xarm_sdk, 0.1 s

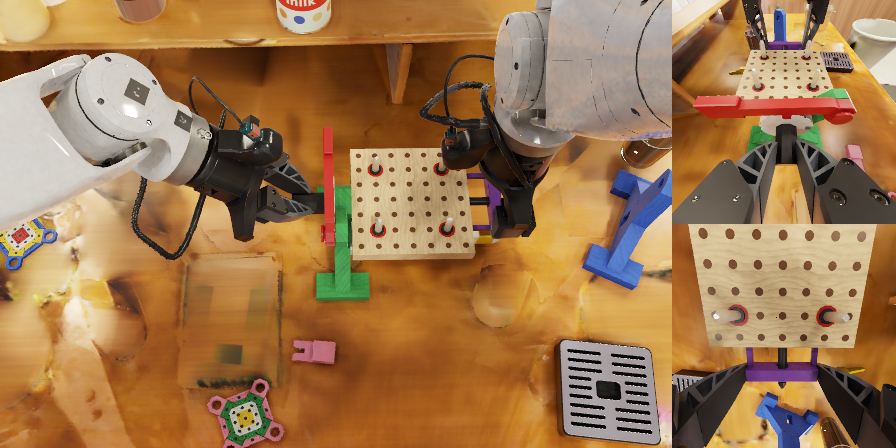R 417 -166 136, 1 -1 -100, 100 -1 1, 75. L 423 64 129, -2 -70 -72, -100 2 1, 24. Camera 94 39 784, 42 -1 -91, -4 -100 0
right.set_servo_cartesian([417.2, -166.4, 136.0, 179.6, 0.3, 89.2])
right.set_gripper_position(710)
left.set_servo_cartesian([422.5, 64.1, 128.5, 179.6, -44.1, -90.7])
left.set_gripper_position(227)

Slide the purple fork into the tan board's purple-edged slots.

right.set_servo_cartesian([417.4, -161.5, 136.0, 179.7, 0.3, 89.3])
right.set_gripper_position(328)
left.set_servo_cartesian([422.5, 64.2, 128.5, 179.7, -44.1, -90.8])
left.set_gripper_position(0)
